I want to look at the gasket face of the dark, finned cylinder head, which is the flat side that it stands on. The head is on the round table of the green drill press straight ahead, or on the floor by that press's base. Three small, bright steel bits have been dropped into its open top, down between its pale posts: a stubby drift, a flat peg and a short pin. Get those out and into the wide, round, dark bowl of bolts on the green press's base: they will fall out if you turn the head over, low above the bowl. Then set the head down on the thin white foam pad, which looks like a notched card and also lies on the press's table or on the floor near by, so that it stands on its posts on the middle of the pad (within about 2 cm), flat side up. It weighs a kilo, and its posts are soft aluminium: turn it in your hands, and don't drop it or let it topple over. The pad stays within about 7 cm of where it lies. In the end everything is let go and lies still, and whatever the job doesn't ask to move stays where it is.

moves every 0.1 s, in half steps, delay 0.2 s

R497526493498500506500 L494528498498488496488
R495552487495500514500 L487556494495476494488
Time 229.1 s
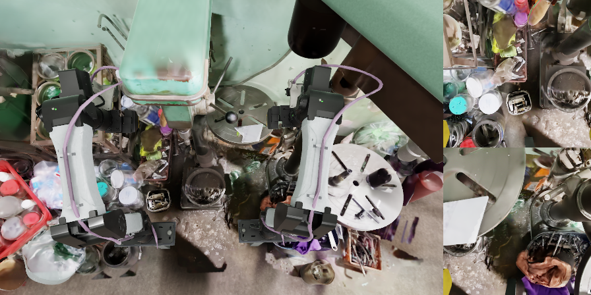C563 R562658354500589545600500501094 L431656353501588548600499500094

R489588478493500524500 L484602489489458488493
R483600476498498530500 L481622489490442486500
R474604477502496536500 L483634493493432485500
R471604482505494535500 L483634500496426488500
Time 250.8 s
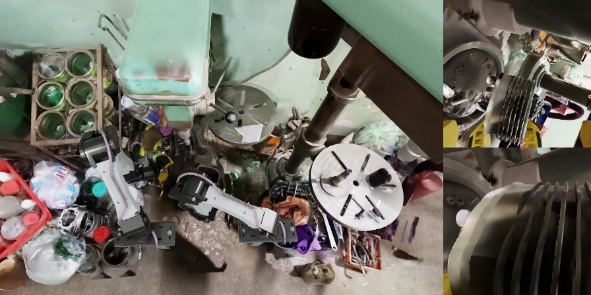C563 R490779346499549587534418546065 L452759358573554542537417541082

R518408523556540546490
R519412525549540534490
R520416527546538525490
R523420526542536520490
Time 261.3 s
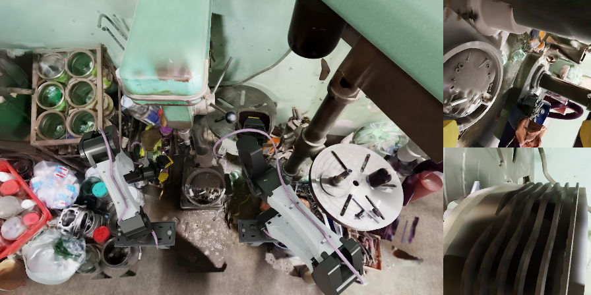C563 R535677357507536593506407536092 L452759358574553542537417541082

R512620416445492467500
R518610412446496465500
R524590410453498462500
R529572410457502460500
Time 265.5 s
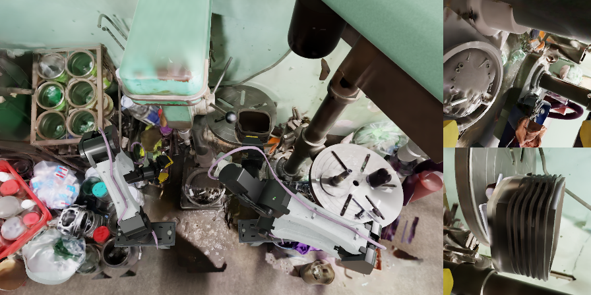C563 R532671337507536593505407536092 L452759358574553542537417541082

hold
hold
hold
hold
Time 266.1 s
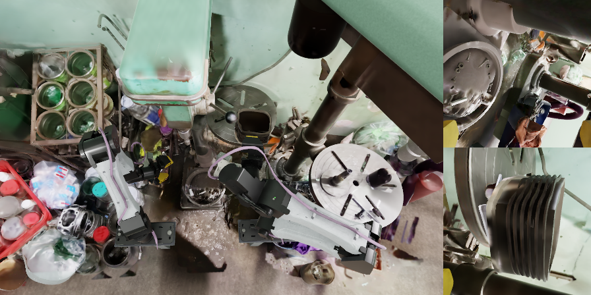C563 R531671337507536593506407536092 L452759358574553542537417541082

done
